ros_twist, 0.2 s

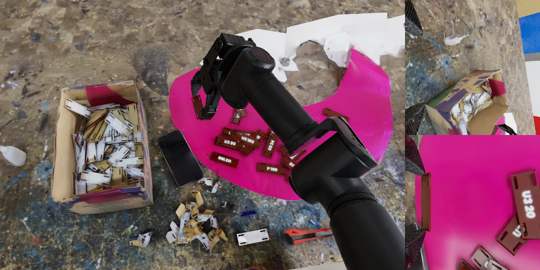R 591 -53 38, -5 41 -91, -99 -11 1, 79. L 264 449 241, 75 -29 -59, -35 -94 2, 95. Camera 153 -17 757, 43 -6 -90, -14 -99 0

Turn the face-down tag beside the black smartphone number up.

right_twist: {linear: {x: 0.002, y: -0.015, z: 0.010}, angular: {x: -0.57, y: -0.12, z: 0.46}}
right_gripper: {position: 0.068}
left_twist: {linear: {x: 0.000, y: 0.000, z: 0.000}, angular: {x: 0.00, y: 0.00, z: 0.00}}
left_gripper: {position: 0.095}
